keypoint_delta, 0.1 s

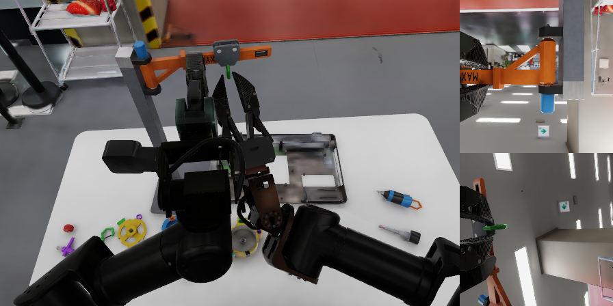R -22 394 431, -23 -53 81, -96 -1 -28, 17. L -73 361 439, -5 -2 100, 1 -100 -2, 20. Camera 845, -4 82 56, 100 5 0

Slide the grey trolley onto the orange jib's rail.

R502500501508500502495500499 L500500500500520500500480500
